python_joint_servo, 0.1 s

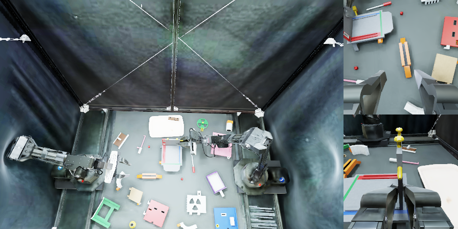R joints -39 19 45 -48 -52 22, 173 -38 85, 0 94 -33, 100 -1 -3, 6. L joints -8 -47 59 -168 -42 -5, -7 218 174, 4 -61 -79, -98 12 -14, 43. Camera -212 12 1254, 44 -1 -90, 2 -100 2
right.servo_j([-0.673, 0.325, 0.790, -0.837, -0.915, 0.384])
right.gripper.move(0.006)
left.servo_j([-0.140, -0.821, 1.026, -2.936, -0.735, -0.086])
left.gripper.move(0.043)

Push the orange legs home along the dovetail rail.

right.servo_j([-0.673, 0.331, 0.794, -0.850, -0.895, 0.392])
right.gripper.move(0.000)
left.servo_j([-0.069, -0.708, 0.963, -3.072, -0.798, -0.105])
left.gripper.move(0.044)
